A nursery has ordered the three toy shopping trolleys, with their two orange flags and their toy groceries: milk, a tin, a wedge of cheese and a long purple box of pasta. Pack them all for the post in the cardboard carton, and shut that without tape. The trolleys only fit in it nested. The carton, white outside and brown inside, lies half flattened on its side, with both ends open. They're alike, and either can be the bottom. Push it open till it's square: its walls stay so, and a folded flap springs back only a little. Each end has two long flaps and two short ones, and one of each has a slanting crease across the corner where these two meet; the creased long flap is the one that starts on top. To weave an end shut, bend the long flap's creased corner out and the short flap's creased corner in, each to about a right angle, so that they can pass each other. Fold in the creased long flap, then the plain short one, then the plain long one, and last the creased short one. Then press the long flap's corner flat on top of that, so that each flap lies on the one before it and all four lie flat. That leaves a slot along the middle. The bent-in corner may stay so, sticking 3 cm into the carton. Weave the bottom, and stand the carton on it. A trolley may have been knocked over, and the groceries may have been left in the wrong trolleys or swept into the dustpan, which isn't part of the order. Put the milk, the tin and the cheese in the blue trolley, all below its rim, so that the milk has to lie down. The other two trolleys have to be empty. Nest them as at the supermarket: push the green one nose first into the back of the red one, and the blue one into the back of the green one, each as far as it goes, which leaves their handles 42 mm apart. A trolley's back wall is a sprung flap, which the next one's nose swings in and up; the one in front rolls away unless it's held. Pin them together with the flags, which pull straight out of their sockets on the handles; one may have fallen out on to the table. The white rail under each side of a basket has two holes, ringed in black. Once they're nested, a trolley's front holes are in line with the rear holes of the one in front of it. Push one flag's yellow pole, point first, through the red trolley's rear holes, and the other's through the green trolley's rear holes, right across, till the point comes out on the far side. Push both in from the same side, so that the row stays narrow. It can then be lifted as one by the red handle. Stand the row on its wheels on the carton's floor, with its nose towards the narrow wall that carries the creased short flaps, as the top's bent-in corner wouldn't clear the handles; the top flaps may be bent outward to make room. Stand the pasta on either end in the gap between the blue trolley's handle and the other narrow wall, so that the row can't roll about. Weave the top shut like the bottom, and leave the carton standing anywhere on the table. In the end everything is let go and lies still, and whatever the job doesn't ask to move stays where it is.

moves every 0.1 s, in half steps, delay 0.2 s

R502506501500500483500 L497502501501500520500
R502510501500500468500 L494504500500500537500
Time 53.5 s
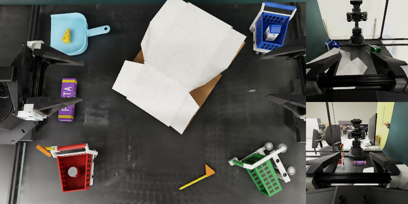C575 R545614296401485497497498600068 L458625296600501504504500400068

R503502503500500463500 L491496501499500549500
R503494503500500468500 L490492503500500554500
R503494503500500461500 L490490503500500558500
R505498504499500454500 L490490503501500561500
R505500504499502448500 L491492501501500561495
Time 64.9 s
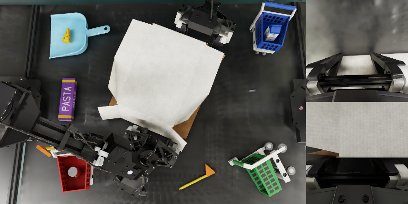C575 R523679336481585451407500537064 L496700279522589539411502545063

R498512499
R497522497
R499522497
R504530495
R506534496
R509538493
R509534493495500496500
R510534491495498496500
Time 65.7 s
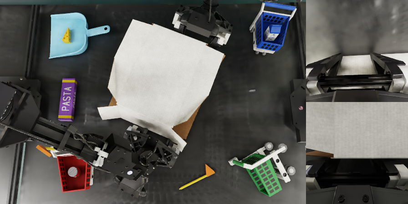C575 R521681337479585452407498537064 L495700279522589539411502545063

R510534491
R511538489495498496500
R511536489495500496500
R511532489496498494500
R511526489496498494500
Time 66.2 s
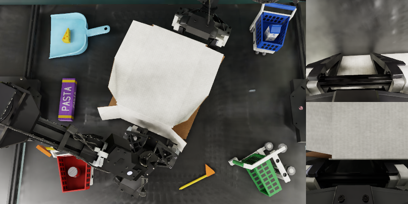C575 R521683337478585452407497537064 L495700278522589539411502545063

R511522489496498494500
R511522489495498496500
R511522489495498496500
R511522489495498496500
R509516493
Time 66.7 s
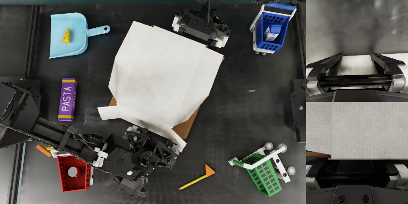C575 R521685336479585452407498537064 L495700278522589539411502545063

R507510494
R504506495
R501502496
hold
hold
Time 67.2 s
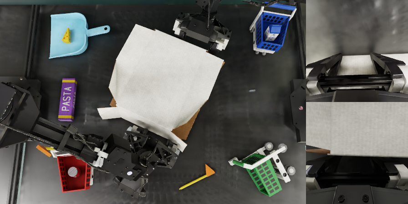C575 R522687335480584450407500537064 L495700278522589539411502545063

hold
R500502496
R497504492
R496506490
R494506487
R494504489
R495502491
R496502494
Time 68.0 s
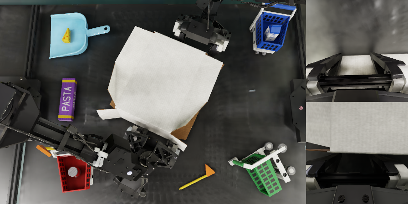C575 R522687334480584450407500537064 L495700278522589539411502545063

R496502494
R496502494
R497502497
hold
hold
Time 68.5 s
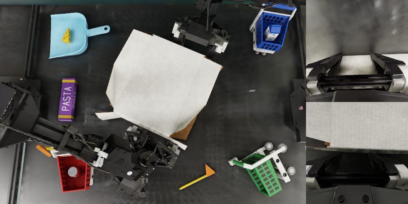C575 R521688334480584450407500536064 L495700278522589539411502545063

hold
R514454497500506500494 L484456496503500499500
R529408497499512502494 L469412492503500497500
R542372491500516506494 L454380486504500495500
R551364497501518509500 L444374479
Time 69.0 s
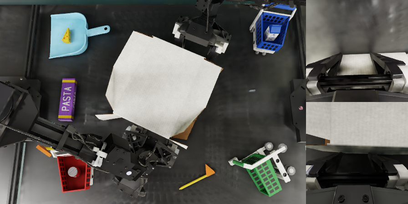C575 R523683332480584449408501538059 L494694279522589541410502544063

R542378493502520512495 L435380480
R530392489503522514500 L427386479501504498500
R503414477503524520494 L418394480
R481426467503522525495 L414398478
R452440453502524531492 L407406484497506501500
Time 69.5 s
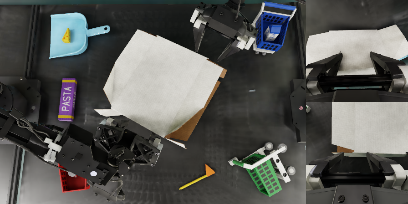C575 R529658324468581452412494548052 L481668280524587544409503542063

R433446443500524537494 L402412491497506503500
R420450435495530539491 L398420496497506503500
R418448430492534540494 L395428499498506506500
R422442425488540540491 L408448499491502505500
R430438422484544541494 L419466498487498506500
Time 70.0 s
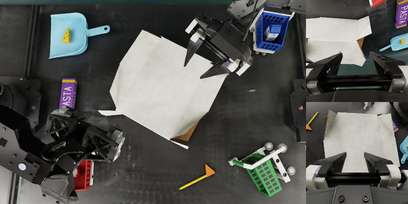C575 R514648306442569456425474560039 L461646282524587543409504542063

R452440427477554536491 L447490494481490505500
R470444430470560531494 L468508489474484505500
R498460445468564521491 L496528483468476504500
R520476461466566514494 L516538483462468502500
R550502483469568502491 L539546479459462501500
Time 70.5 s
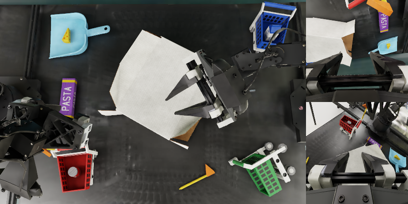C575 R504637283415544471457474586026 L450642284519593531405509530063

R572522499472568495494 L555550477457456500500
R591544515476566484491 L570548481457452495500
R601556523483562478494 L577542486455450493500
R591562530490556477493 L580536494457450489500
R578566531495552476495 L584532500457448489500
